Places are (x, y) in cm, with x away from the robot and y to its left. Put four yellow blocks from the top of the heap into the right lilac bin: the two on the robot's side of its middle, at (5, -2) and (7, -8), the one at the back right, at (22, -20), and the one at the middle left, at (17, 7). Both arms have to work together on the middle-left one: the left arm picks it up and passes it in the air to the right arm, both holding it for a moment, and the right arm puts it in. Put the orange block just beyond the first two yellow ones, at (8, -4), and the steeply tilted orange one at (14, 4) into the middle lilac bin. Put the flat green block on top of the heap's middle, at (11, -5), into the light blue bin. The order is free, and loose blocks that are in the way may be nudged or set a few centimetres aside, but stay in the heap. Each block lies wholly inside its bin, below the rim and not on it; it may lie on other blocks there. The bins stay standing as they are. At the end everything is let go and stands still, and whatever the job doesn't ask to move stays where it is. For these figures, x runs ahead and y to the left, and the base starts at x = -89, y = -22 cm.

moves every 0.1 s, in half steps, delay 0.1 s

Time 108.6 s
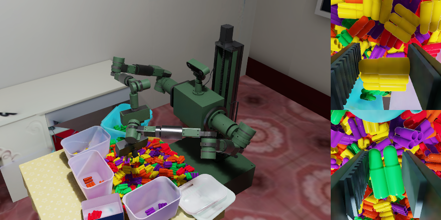C535 R461791611501600497588500547030e428734687 L456793566484594530416503446042e548727523 E500515

R493492522501490503490 L485494519505498511490
R491492523500488500490 L484494520505498511490
R490492525500488500490 L483492518505498511490
R490492525500488500490 L485492519507498512490
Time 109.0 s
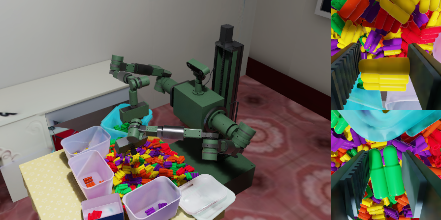C535 R460789616501600498584500555030e426734691 L452791571475591534416498445042e550728522 E500515

R493494522500490500490 L487494515505498511490
R493494522500490500490 L489496512503498507490
R491494523500486500490 L490496510504498505490
R490494525500486500490 L490494510503498507490
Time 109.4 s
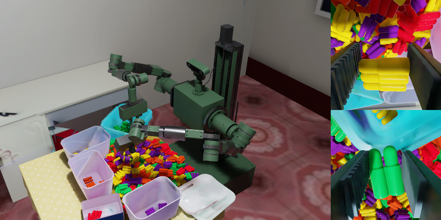C535 R458788621501600498578500563030e423734695 L449790574469588536417494444042e551728520 E500515

R490496525500486500490 L492496512503498507490
R491496520500490500490 L493496510
R493498522502488501490 L495498504
R492498526502484501490
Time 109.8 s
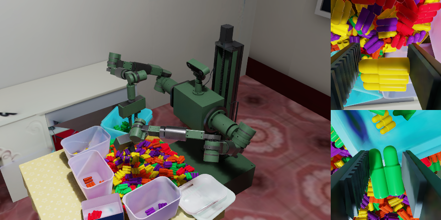C535 R456787626501600499571501570030e421734699 L448790575467587537418492443042e551728520 E500515

R491498528500484500490
R490500525500484500490
R493500517500490500490
R492502519500490500490e494496520
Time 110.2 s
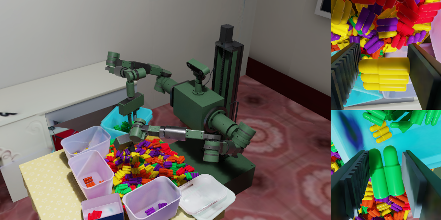C535 R455786631500600499563501578030e418734704 L448790575467587537418493443042e551728520 E500515

R491504523500486500490
R490506525500486500490
R490506525500486500490
R494504520500490500490
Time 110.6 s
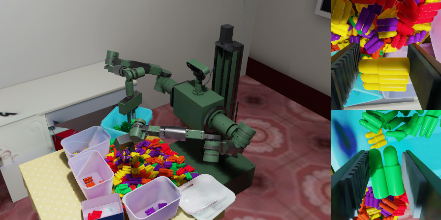C535 R453787636500600499554501584030e416735708 L448790575467587537418493443042e551728520 E500515

R494508520502490501490
R493514522502486501490
R493516522500484500490
R493514522500484500490
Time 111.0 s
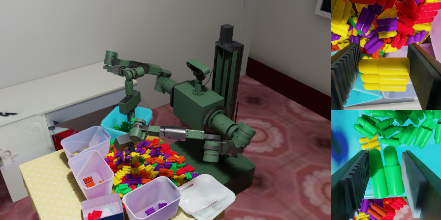C535 R452790641500600500545500590030e414737711 L448790575467587537418493443042e551728520 E500515

R493510517500488500490
R495516514
R495522514
R495522514500498500490
